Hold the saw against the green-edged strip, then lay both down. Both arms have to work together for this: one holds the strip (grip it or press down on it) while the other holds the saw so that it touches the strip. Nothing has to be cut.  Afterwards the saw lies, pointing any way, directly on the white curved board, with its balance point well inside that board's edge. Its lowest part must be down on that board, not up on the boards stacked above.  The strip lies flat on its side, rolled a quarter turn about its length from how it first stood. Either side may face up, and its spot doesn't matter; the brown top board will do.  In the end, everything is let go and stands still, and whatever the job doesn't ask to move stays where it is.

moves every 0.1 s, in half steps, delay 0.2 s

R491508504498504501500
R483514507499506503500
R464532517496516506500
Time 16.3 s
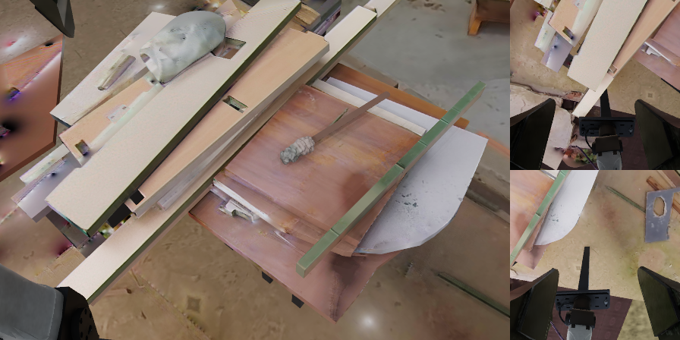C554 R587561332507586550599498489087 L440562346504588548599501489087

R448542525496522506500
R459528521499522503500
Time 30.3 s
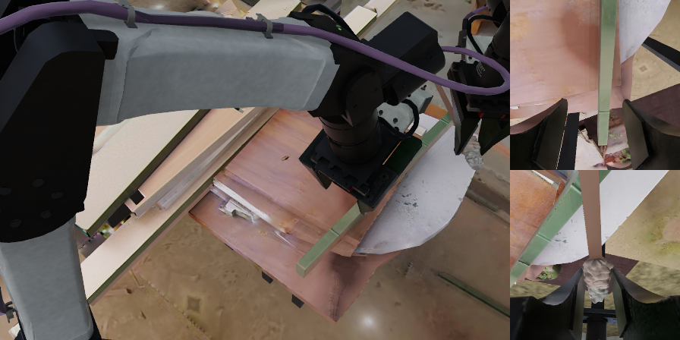C554 R574624349492600502599508493028 L528621329528594522571496429060

R499482503 L516500496
R501482502 L516500496
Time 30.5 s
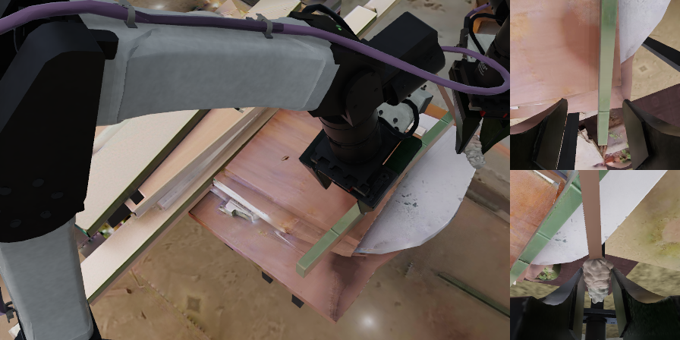C554 R574623349492600502599508493028 L528621329528594522571496429060

R501482502 L514500499
R501482502 L511498500
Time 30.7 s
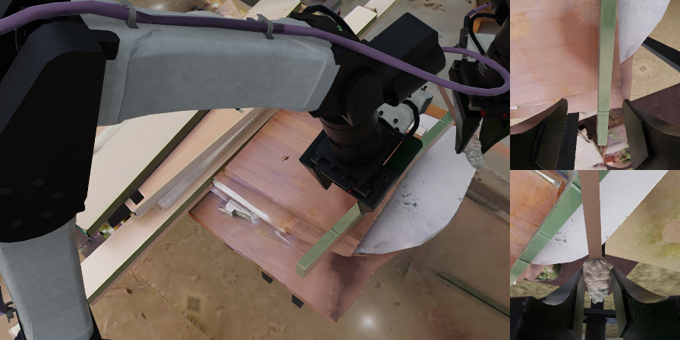C554 R574623350492600502599509493028 L528621329528594522571496429060

R501482502 L507496501
R501482502 L506496500
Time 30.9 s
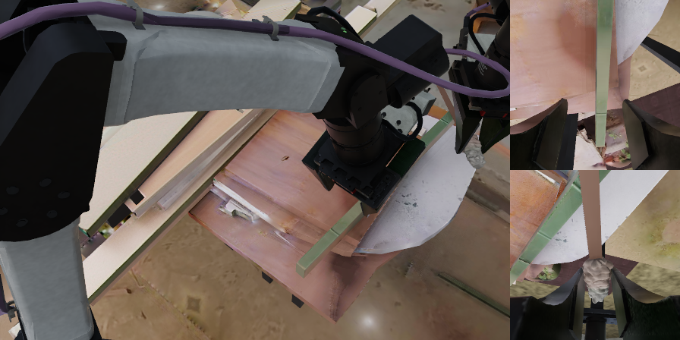C554 R574623350492600502599509493028 L529622329528594522571496429060

R500484500 L504496500
R500488500 L504496500
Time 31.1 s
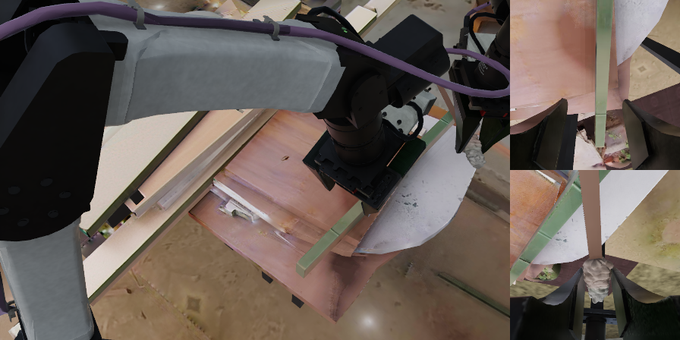C554 R574623350492600503599509494028 L529622329528594522571495430060

R500494500 L504498499
L504498499
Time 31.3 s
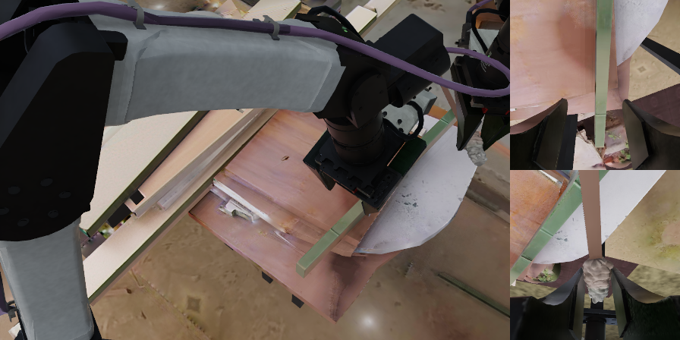C554 R574621350492600505599509494028 L529622329528594522571495430060

L504498499
L504498499
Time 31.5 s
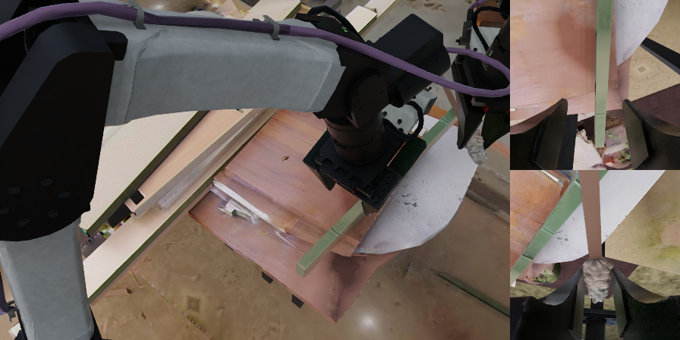C554 R574621350492600505599509494028 L529622329528594522571495430060

L504498499
L504498499
L504498499
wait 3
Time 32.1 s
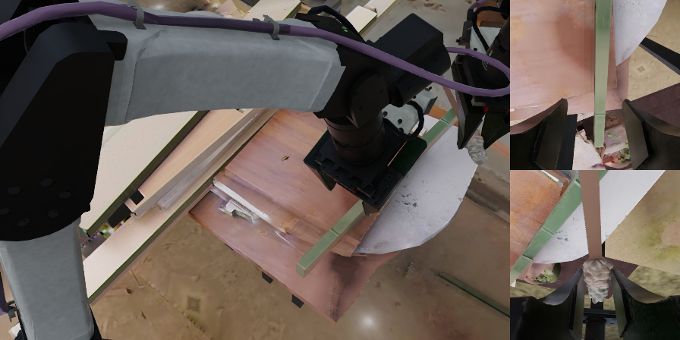C554 R574621350492600505599509494028 L529622329528593522571495430060

hold
hold
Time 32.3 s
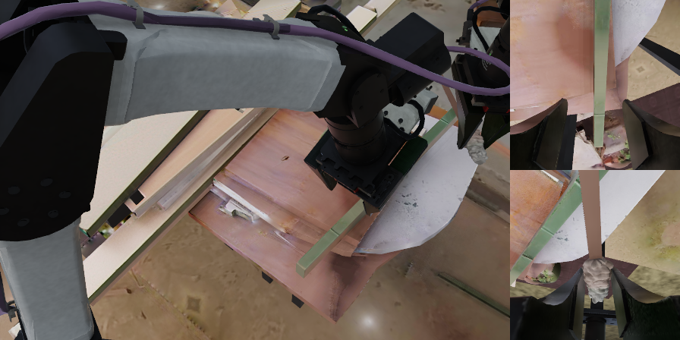C554 R574621350492600505599509494028 L530621329529593521571495430060

hold
hold
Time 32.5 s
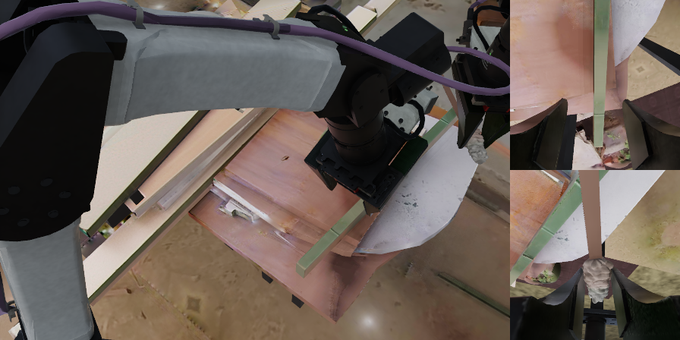C554 R575621350492600505599509494028 L530621329529593521571494429060

hold
hold
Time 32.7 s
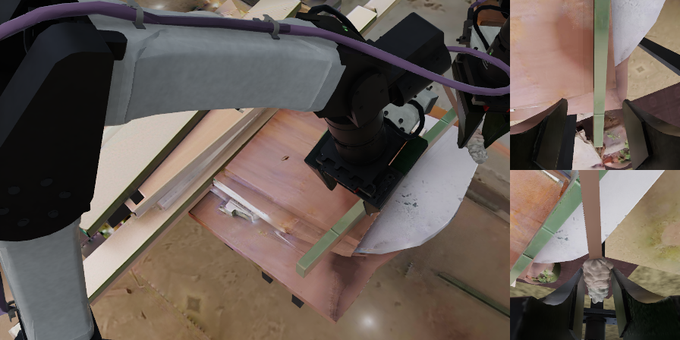C554 R574621350492600505599509494028 L530621329529593521571494429060

hold
R502510499 L504512500
R506520498 L508526499
R507528497 L509538496500502500493
R509536494 L505544496498502501493
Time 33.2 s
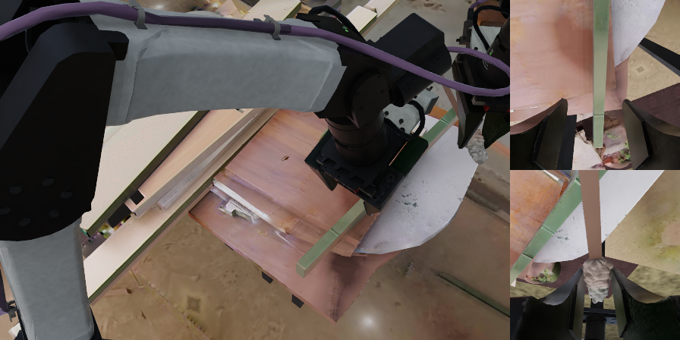C554 R575621350492600505599509494028 L530622329529593521571494429060

R507540495 L498542494
R504536499 L491544493497500503494
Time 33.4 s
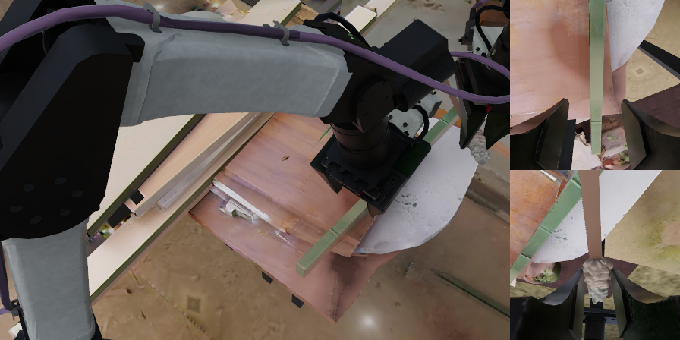C554 R575621349491600505599509494028 L532624329530593522570494429056

R504530505 L486544493498500505494
R502530506 L486542491
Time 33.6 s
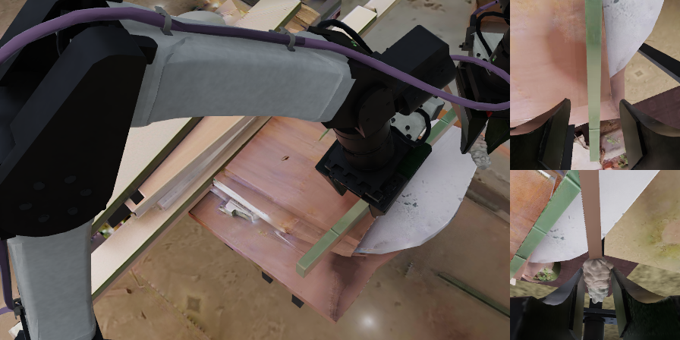C554 R576623348491600504599509493028 L533626329531593522570494429053

R503530503 L486540491
R502530499 L484534491
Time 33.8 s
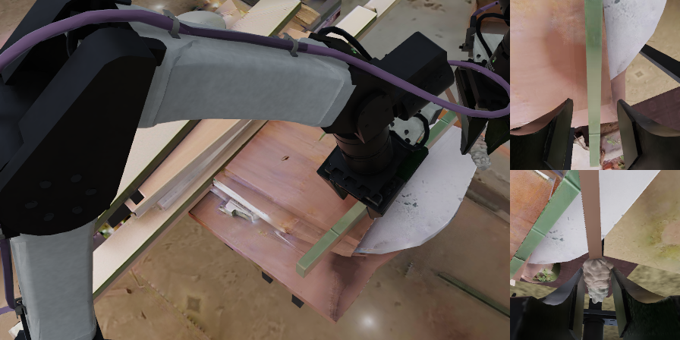C554 R576623349491600504599509494028 L533627329531593522570493429048

R500528500 L482534492
R501526502 L482536492
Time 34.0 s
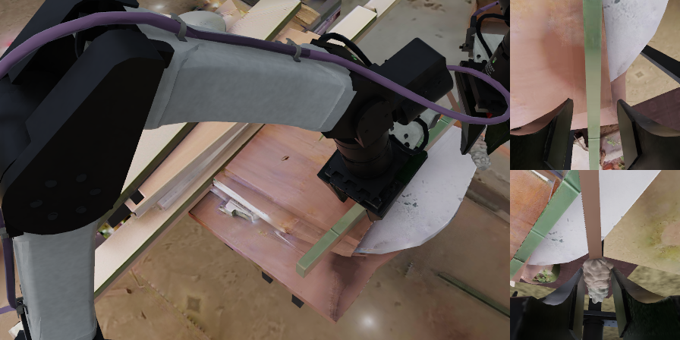C554 R576623349491600505599509494028 L533629329531593522570493429048

R501524502 L482536492498500505500
R501524502 L479532491496500506500
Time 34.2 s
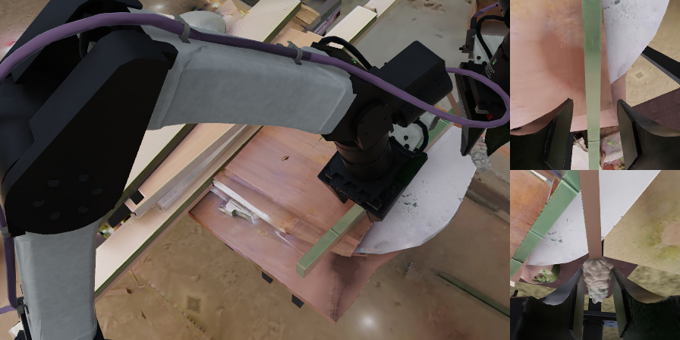C554 R576624349491600505599509494028 L534630329531592522570493429048

R501524502 L479526491498500505500
R501524502 L482520492498500505500
